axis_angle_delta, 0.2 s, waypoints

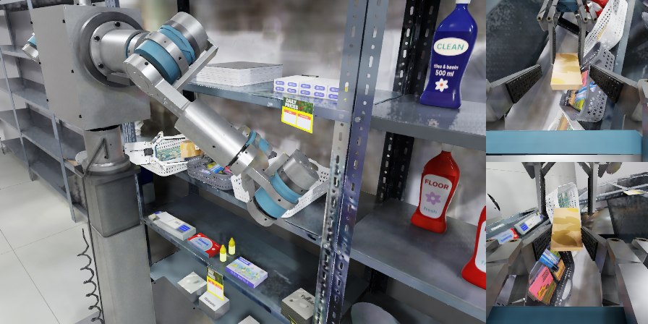R 328 -6 146, 22 89 -39, 20 35 91, 51. L 304 26 140, 84 -55 4, -20 -37 -91, 84. Camera -352 -954 551, 65 67 -37, 72 -69 1

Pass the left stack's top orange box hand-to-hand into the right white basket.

right position: 0.0 0.0 0.0; gripper: 4.4
left position: -3.0 2.0 0.2; rotation: -0.64 0.43 -0.64 0.2; gripper: 8.6
